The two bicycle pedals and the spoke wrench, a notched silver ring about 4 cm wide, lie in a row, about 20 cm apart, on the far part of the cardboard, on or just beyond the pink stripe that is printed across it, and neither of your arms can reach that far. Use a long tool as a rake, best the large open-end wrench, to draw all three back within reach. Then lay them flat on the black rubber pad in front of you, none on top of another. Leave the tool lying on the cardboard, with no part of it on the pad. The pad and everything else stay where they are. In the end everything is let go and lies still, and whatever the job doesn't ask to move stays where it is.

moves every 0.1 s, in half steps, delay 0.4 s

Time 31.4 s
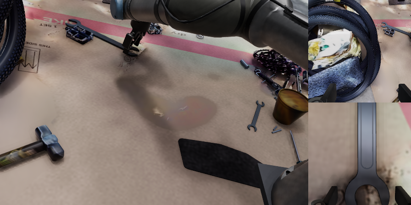C541 R510677526485599508545500589084 L381494410502588547600500496088

hold
hold
R502502499
R504504499
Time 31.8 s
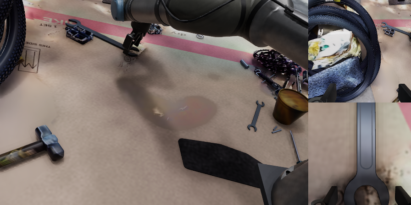C541 R511678526484598508545500589084 L381494410502588547600500496088

R504502501
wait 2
R501504496
R501504496
hold
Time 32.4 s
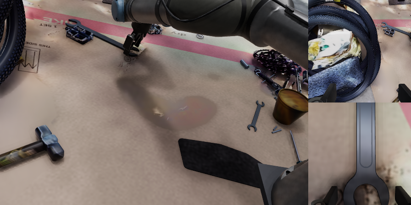C541 R511678526484598508545500589084 L381494410502588547600500496088

R499496504
R500498502
R500500500
R501504496
